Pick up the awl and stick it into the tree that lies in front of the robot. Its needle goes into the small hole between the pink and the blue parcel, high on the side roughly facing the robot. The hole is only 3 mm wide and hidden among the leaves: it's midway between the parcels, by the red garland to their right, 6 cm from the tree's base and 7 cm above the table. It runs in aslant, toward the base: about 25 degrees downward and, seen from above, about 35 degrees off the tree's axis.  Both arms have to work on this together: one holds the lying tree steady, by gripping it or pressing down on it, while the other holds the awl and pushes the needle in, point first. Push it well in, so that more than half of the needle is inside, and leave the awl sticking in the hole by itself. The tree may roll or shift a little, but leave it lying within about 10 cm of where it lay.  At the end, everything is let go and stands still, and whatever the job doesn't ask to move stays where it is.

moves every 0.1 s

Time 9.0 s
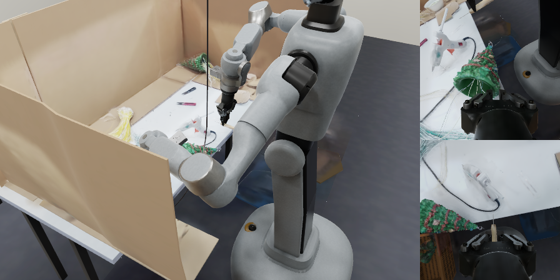C540 R517719532491599508567500574012e561635610 L482740493532578554560528425015e503647382

R496500468492489499490 L498502499504502503490
R499503465488489499490 L498503500505502503490
R502503477491494499490 L498502499503501502490
R500504481489495501490 L498502499504501502490
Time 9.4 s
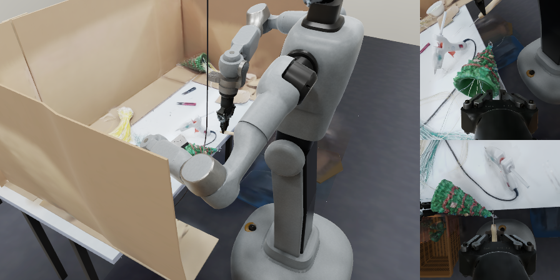C540 R516720520492599493557511582012e560638608 L482741494531575558557534425015e504646381

R501507476485493503490 L497503499505502504490
R503509473483493505490 L497503499506502504490
R503508472484493506490e532531508 L497503499505502504490
R501507470487492507490e524534500 L498502498503501502490
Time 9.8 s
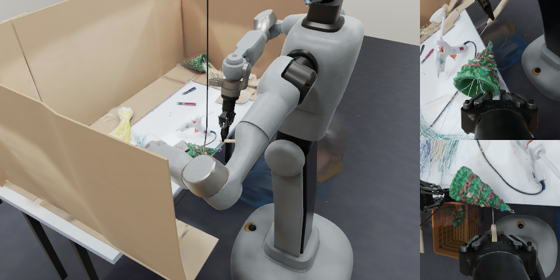C540 R515724509486595471546533583012e569645611 L481742494529572563553543427015e505645380

R499505467490492507490 L498501498
R499501477494495504490 L498501498
R496504483497496503490 L498500498
R493508486499495503490e498517490 L499500498
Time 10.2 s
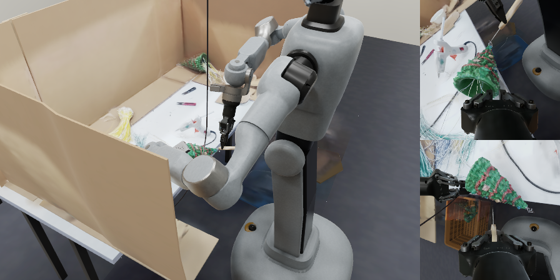C540 R514725500482591462537542583012e571652609 L481742494529572563553543427015e505645380

R494509487499495502490e499518489 L499500498
R494506489499497502490
R494503493
R494502497
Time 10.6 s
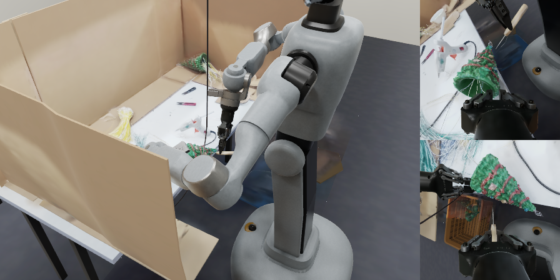C540 R512727497482590461532543584012e570656606 L481742494529572563553543427015e505645380

R494503500
R493503501
R493502501
R493502501500500501490e501506497
